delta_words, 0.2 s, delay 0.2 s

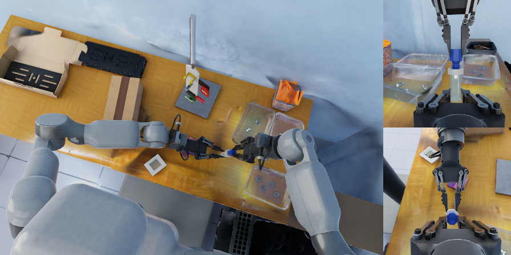R 155 1127 228, -48 87 9, 18 0 98, 21. L 126 1195 235, 92 36 -16, -18 0 -98, 22. Camera 1282, 0 96 28, 100 0 0

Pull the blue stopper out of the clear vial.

R right 4 up 11 tipaway 0 close 21 L right 0 tipaway 0 close 22
